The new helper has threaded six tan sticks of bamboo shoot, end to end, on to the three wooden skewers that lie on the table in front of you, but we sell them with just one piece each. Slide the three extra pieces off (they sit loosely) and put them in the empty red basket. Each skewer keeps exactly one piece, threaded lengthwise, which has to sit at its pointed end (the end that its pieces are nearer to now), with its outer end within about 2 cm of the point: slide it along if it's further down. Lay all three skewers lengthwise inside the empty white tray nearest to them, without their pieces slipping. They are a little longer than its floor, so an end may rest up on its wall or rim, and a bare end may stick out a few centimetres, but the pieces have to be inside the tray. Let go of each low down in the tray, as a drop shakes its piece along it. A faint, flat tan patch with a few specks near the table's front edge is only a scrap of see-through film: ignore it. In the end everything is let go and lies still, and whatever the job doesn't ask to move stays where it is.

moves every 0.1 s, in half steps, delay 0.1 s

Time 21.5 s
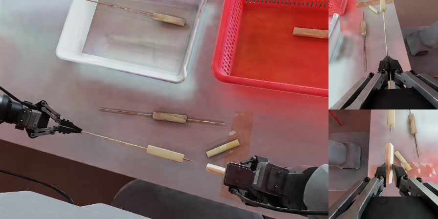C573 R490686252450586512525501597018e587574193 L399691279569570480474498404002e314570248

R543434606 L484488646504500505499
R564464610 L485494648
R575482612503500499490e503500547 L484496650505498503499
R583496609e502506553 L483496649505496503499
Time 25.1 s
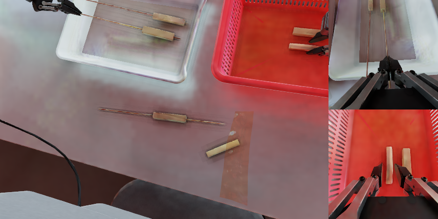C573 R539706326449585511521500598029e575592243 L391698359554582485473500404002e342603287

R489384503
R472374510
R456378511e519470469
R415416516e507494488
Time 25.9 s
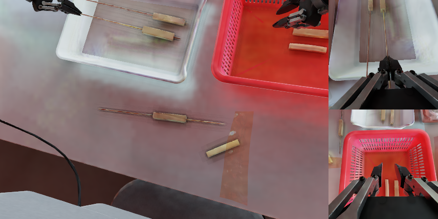C573 R515675332450585513524500597029e578583241 L391698359554582485473500404002e342603287

R368504514499500502505e470540545
R367502521499500502505
R368502519500500500500
R372504521502502501500
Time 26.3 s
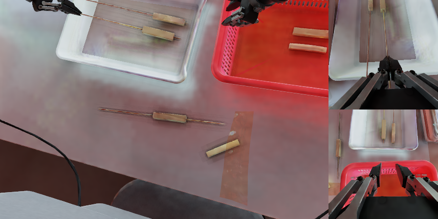C573 R488676337450585513526500597034e571589251 L391698359554582485473500404002e342603287

R371510518
R379532515
R386552519498502499500
R408576515
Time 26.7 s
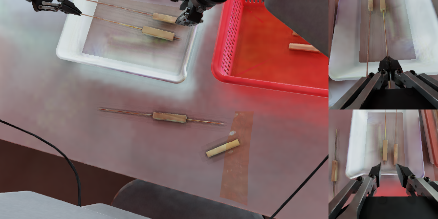C573 R462680341450585515526499596035e560595262 L391698359554582485473500404002e342603287

R418584514
R447574511
R465558506
R489530508
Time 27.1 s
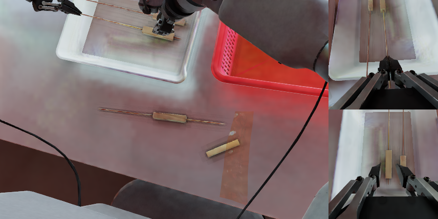C573 R447694343449585514527500596035e547604269 L391698359554582485473500404002e342603287

R499512502
R504502502
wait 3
R497524501
R494548503
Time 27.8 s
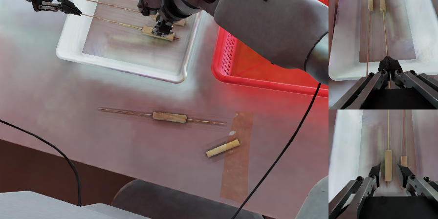C573 R446697344450585515527500596035e545606270 L391698359554582485473500404002e342603287

R491560500
R496558500
R497534501500500500474
R500514500500500500474
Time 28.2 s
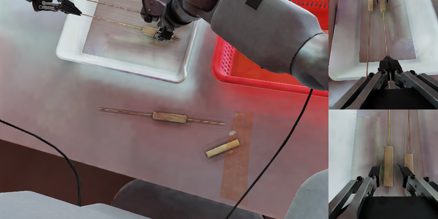C573 R444707345450585514527500596031e541610271 L391698359554582485473500404002e342603287

R499500502500500500483
R498500499500500500492
R511500497500500500492
R523500494500500500492e518486496
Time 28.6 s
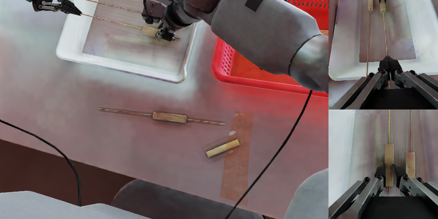C573 R444708345450585514527500596018e540611271 L391697359554582485473500404002e342603287

R521502495e515488497
R511502497
R502500496500500500517
R501500498500500500517
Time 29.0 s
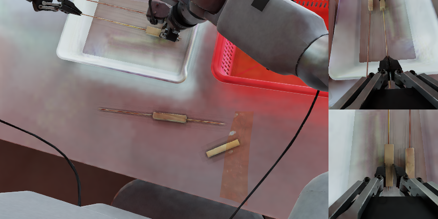C573 R447708344450585515527499596019e542610270 L391697359554582485473500404002e342603287

R501500498500500500513
hold
hold
hold
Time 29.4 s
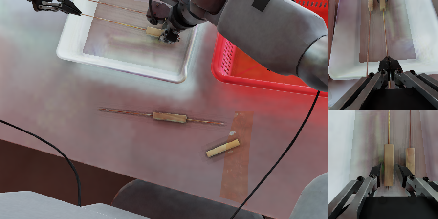C573 R447708344450585515527499596034e543609270 L391697359554582485473500404002e342603287

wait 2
R500484500 L500500500500500500519
R500466500 L500500500500500500519
R496440503 L500500500500500500515
R495422502
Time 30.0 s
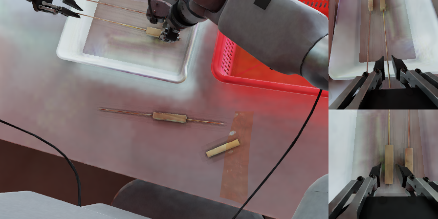C573 R448704344451586514527500596034e544607270 L391697359554582485473500404018e342603287

R495416488 L500472500500500500505
R498416474 L501442498500500500505e474460493
R500444444501494503500 L528442463502498496505e448454466
R501468421501490503500e545472474 L550466422500496496500
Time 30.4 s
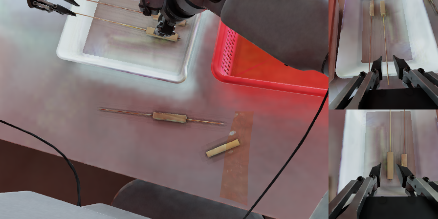C573 R449690340450586515527499596034e551601268 L391690358555582486474500403024e338599285

R503490404499490502500e545476470 L568492384495500493500
R504496403500490500500 L574504376496500491500
R504500403499490502505 L573508374497500492500
R502502402499490502505 L572506371496498491500
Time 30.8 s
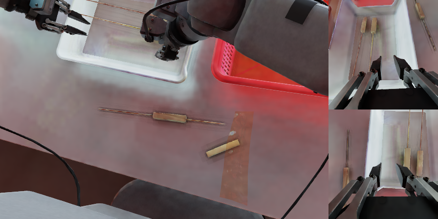C573 R450687322449585512522499598034e560598261 L403688339559579488478501402026e326593273

R504510403500490500505 L574510372496498491500
R504514403500490500500e530490468 L572518373496498491500
R505528405497494501500e525494470 L571526374496498491500e484502462
R506536411 L568534375495498493500e489510469
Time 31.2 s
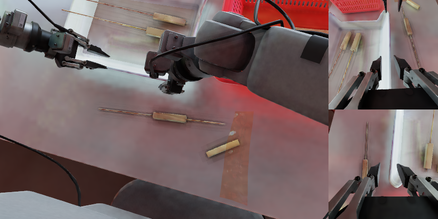C573 R452690304449585510516499599039e567597253 L418691316565575489482502402026e320589263

R503540420 L565540385496498491500
R502540431 L562544390496498491500
R500530448 L547538411497498494500
R502524462 L536526431496500495500
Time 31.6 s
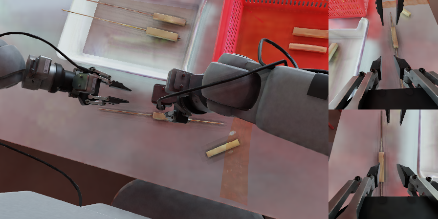C573 R454698290449585508516500599039e570599248 L430699296569572490484501401026e319592259

R499510481e501490503 L518512466
R499504493e500486509 L508504484
hold
R496498500
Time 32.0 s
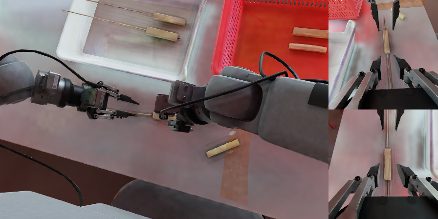C573 R454700286449585508515500599039e571599247 L433701290570571489484500401026e319593259

R496498500
R496498500
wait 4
R496522500 L503522499
R492544503 L508544497
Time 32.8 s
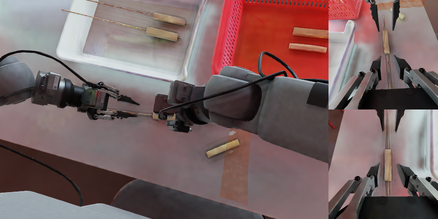C573 R453701286448585508515500599039e570599248 L433702289570571489484500401026e320594259

R494558499 L507554495
R496556500 L505552496
R500534500500500500468 L501532498500500500474
R504514500501500498468 L498512499500500500474
